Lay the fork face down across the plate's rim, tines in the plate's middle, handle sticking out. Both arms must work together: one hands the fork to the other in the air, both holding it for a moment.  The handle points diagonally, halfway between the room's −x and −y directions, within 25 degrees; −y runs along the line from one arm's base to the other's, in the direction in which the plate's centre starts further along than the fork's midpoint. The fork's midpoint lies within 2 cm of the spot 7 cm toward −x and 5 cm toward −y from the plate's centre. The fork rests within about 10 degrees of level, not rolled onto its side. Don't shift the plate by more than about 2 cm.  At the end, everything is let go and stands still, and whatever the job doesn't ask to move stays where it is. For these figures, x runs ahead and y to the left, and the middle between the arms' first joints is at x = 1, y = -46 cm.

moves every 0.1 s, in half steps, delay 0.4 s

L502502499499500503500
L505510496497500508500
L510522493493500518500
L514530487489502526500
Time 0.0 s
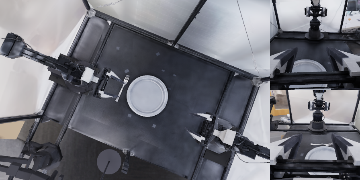C586 R558680229407496538538500593061 L485684264593502464464496407060

L517536484484500535500
L520540481482498540500
L522548480479496548500
L520556481477492553500
L516562482476486560500
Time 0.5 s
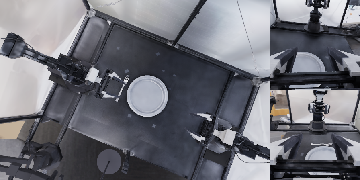C586 R558680229407496538538500593061 L487691263592514465466487407060

L513566484477480562500
L509570490482474564500
L502572495488472564500
L497570497492468562500
L492566501494462561500
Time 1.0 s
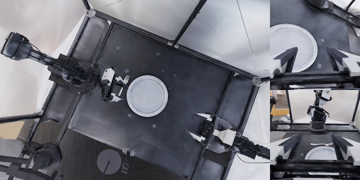C586 R558680229407496538538500593061 L490707260582547466486459410060

L487562506497458558500
L484556509501456554500
L481550512504454550500
L480542513509456546500
L480534515511456541500
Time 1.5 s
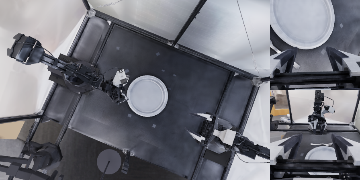C586 R558680229407496538538500593061 L488726261555581480536455418060

L480528515512458534500
L482520514514462529500
L486512513514468522500
L489506509514476518500
L494500507511482511500
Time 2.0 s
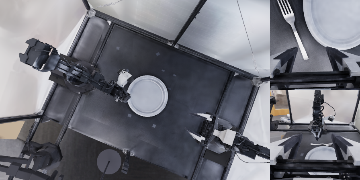C586 R558680229407496538538500593061 L482739265523597499577481440060

L499494503507490506500
L502490499
L505488496
L505488496
L507488495
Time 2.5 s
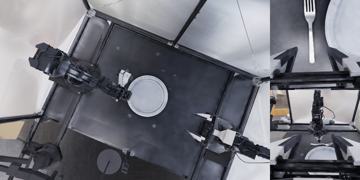C586 R558680229407496538538500593061 L478744268504599512591501458060

L505488496
L504490498
L502494499
L502496499
hold
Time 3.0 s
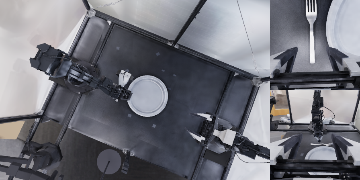C586 R558680229407496538538500593061 L478744268503599513591503459060

hold
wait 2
L502514510499500498468
L505530522500502500468
L505544526500500500481
L500548530
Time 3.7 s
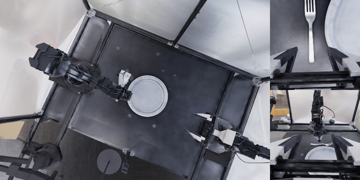C586 R558680229407496538538500593061 L479743268504599513591502459060

L495544528
L492534523502500506500
L493530518502500506500
L492528517
L491530515
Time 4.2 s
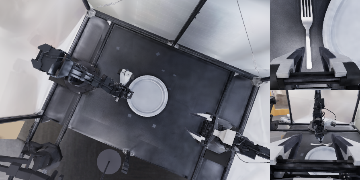C586 R558680229407496538538500593061 L481747270507599512591499458029

L490530517
L490530517
L490530517502500506500
L489524515
L488518514
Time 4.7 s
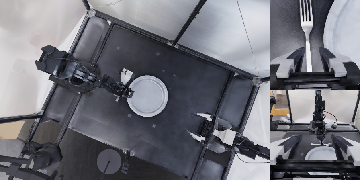C586 R558680229407496538538500593061 L482751272507599512591499458029

L486514513
L487512510
L486512513
L489510511
L493506505
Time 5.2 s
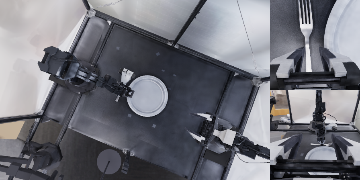C586 R558680229407496538538500593061 L482754272507599512591499458029

L496502502
hold
hold
hold
hold
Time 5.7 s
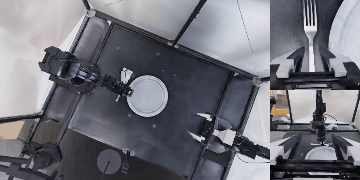C586 R558680229407496538538500593061 L481755274505599513591501458029

L502500499500500500470
L502500499500500500470
L500500500500500500484
L499500498500500500492
L502500499500500500492
L502500499500500500492
R495514504493500503500 L504478498500500496492
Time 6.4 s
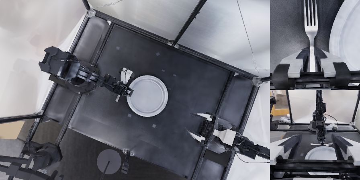C586 R558680229407496538538500593061 L481755274504599513591501458008

R490526507487500506500 L504458498499500494492
R484542513480502509500 L514432496496504485492
R482550519478504509500 L522418495491506473492
R485540515482504508500 L522434495492506477492
R485540515484504509500 L525436493492506475492
R483546516482502510500 L533432495490508472492
R483544512483502507500 L535434496490506472492
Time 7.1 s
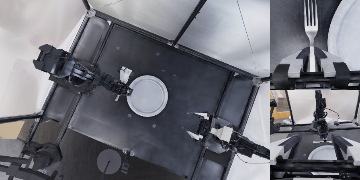C586 R556684230408495538538509592061 L481749274509599512590497457008

R482544514483502507500 L544436496491506469492
R479548518482502510500 L555432496490506465492
R482538514486502508500 L552440495491506469492
R483536516486504508479 L559440496490506465492
R480540519482504510479 L567438493490508461492
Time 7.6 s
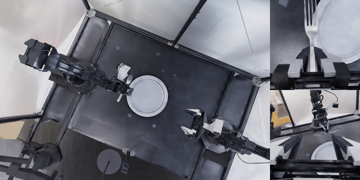C586 R553693234409495542539524589061 L487736273528596504586478453008

R484528513488502507488 L556448493491506469492
R482524514489502509500 L559448495492506466492
R475526517486502513500 L567446493492508460492
R470528522481504517500 L576442494492510451492
R470526522481504517500 L576444494492512451492
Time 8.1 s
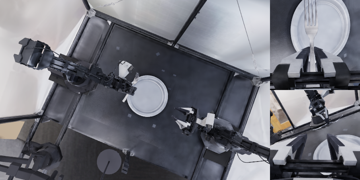C586 R549703237410496544540538584041 L497726272548588496576457451008

R472522521480504515500 L569454494495512452492
R471520519480502515500 L564464497493510453492
R470514517481502517500 L557470495495510452492
R470510517481502517500 L556472498495510452492
R472504516481502517500 L549474498497510453492
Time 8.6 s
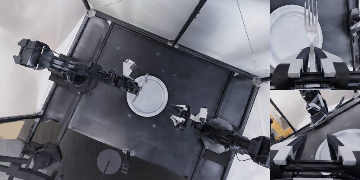C586 R544711242412495548538553576040 L510716270571569487555434449008

R475502513483500516500 L544478496498510455492
R481498506489500511500 L530484498497506468492
R485494506489500511500 L524486501497504468492
R485492504488500512500 L523486503498504466492
R485490504488500512500 L522486501499504468492
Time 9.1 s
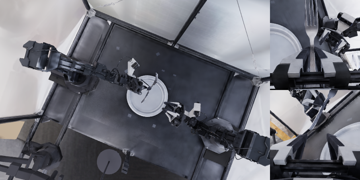C586 R538716246414494551533568565040 L522711269589540479525418449008

R486490504488500512500 L519484503497502468492
R486490504488498512500 L517488504497502468492
R488492503488500512500 L516488502497502468492
R488490503489500511500 L515490504499500468492
R488490503489500511500 L514488503499500468492
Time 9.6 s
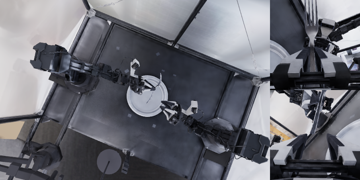C586 R535717248415493552529577557040 L528709268595518475503414450008

R489490500494498507500 L511488504499500478492
R493490499 L508488508499498487492
R494488496 L505486507501498493492
R497488497 L504488505
R497488497 L504486505
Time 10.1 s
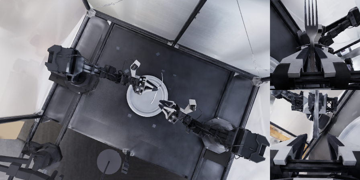C586 R533717249416492554523585548040 L530708267596498473484414451008

R498488496 L504486505
R499488498 L503488503
R498488496 L504490505
R497490499 L503490501
R498494501 L500496500
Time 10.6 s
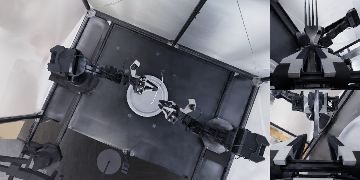C586 R533717249416493553523585547040 L531708268596496473483415451008

hold
L500496500
hold
hold
R489500509
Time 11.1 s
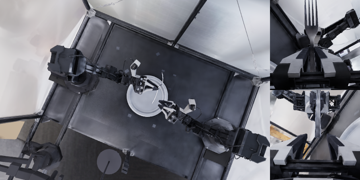C586 R532716249416492553522585548040 L531707268596495474482415451008

R478500516
R476504519502500499500
R482512519
R487514521
R488516518
R487514516
R489512515
R487512516
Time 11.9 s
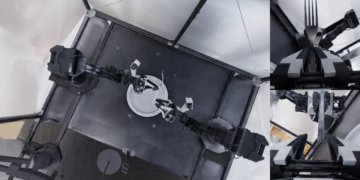C586 R528714251415489552519585549040 L531707268596494474482415451008

R491512515
R495514513
R499514509
R501514508
R503512507
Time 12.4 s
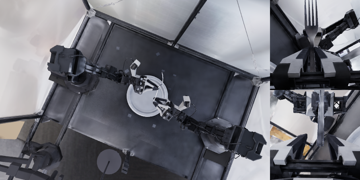C586 R525714253415489552519585549040 L531707268596494474482415451008

R503512507498502496460
R502510506499502498460
R501508502501500497474
R500504500500500500486
R499502498500500500487
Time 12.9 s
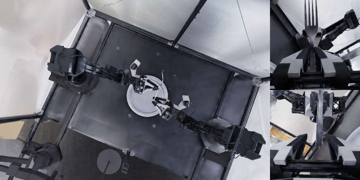C586 R524715254415490552520585549033 L531707268596494474482415451008

R500502500500500500487
hold
hold
hold
hold
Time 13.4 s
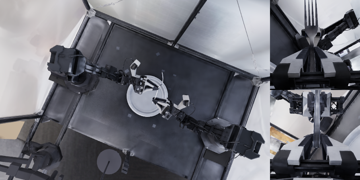C586 R524715254415490552520585549014 L531706268596494474481415450008

hold
hold
L500502500500500500526
L500502500500500500526
L500502500500500500520
R500496500
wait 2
R500496500
R511500491496498495490 L488504503498502501527
R524502481492496491490 L475506507498502501527
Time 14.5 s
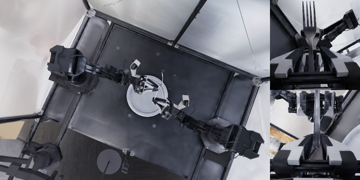C586 R524716254415491552521585549014 L531706268596494474481415451033

R536502463483490481490 L456504514496504502515
R541502448477486473490 L442498518
R536508432475482467490 L431488521
R531516424475478467490 L423486522496502502500
R517526417476476465490 L418482522
R507534421479476461490 L419478524498498501500
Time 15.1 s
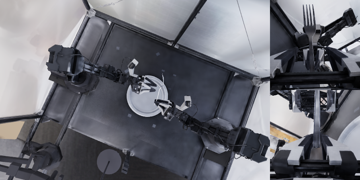C586 R528717251413501550526586544014 L527707269596494472481414452059

R502542428483478460490 L429478522503498501500
R497544438483480460490 L439478515
R491542449485484461490 L452484514503498503500
R489544459487486460490 L462488512505496502500
R490544465488488457490 L476498506
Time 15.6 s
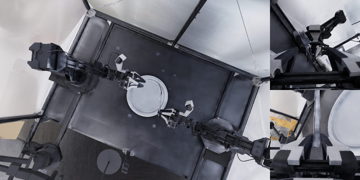C586 R532722236411532533543584533014 L511702274596493472480414454059

R493548473489490455490 L489506505
R493548479493492453490 L496512502
R495548483496492454490 L496512502
R496544486497494453490 L496510502
R497542488499496452490 L496512502
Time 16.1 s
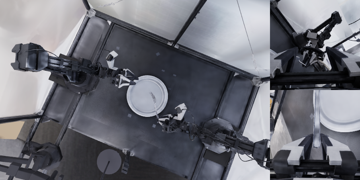C586 R531732226424562519564570530014 L503697276596492473480415451059

R499536492501498452490 L498508501
R499530494503498455490 L500506500
R498518494503498471490
R498516496503500472490
R498516496504502470490
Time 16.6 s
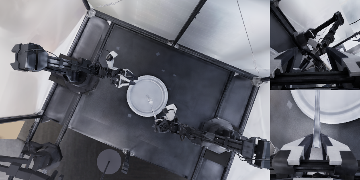C586 R531742223450585513584545531014 L503698276596493473481415451059

R499514498505502472490
R499512498507502471490
R502512499508502468490
R500506496506500478490
R498506496504500485490
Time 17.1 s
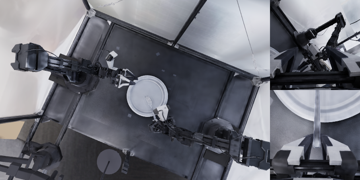C586 R531747223473595515592521532014 L503698276596494473481415451059

R497506499503502488490
R497502499503502492490
R497498497
R497496499
R497496499
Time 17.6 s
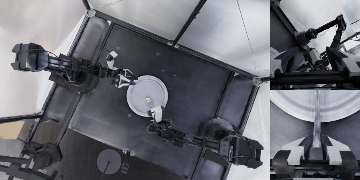C586 R531750223490598519595503532014 L503698276596494474481415451059

R497496499
R497496499
R498496496
R497496499
hold
hold
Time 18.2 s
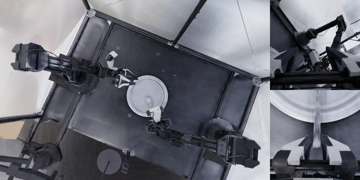C586 R531751223493598519595501532014 L503698276596494474481415451059

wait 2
R496504502
R494510502
R494516502
R493518503
R493518505
R495512504
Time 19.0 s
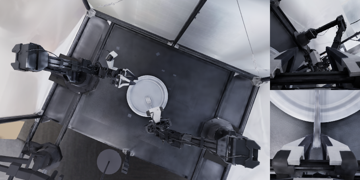C586 R531751222493598520595501532014 L503698276596494474481415451059

R497506503
R502504504
R502504504
R501504502
R502504504
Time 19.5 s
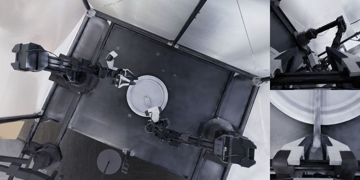C586 R529753223493598520595501532014 L503698276596494474481415451059

hold
R503504501
R503504501
hold
hold
R503500503
hold
R503500501499500498521
R503500501499500498521
R500498500500500500516
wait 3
